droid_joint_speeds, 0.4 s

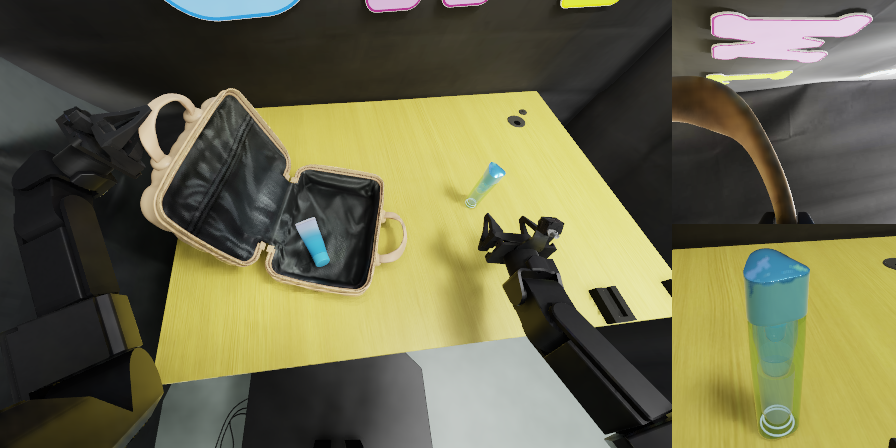R joints 13 33 16 -95 -34 -21 -7, 506 -344 118, 98 -8 -17, -8 -100 0, 71. L joints 13 -17 26 88 113 10 -71, 573 314 320, 64 -72 26, -20 16 97, 7. Torso joints 39. Base. Camera 218 26 610, 49 -2 -87, 0 -100 2

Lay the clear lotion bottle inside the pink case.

[-0.05, -0.03, 0.00, 0.10, -0.01, 0.04, 0.00, 0.28, 0.00, 0.00, 0.00, 0.00, 0.00, 0.00, 0.00, 0.96, 0.000, 0.000, 0.000, 0.000]
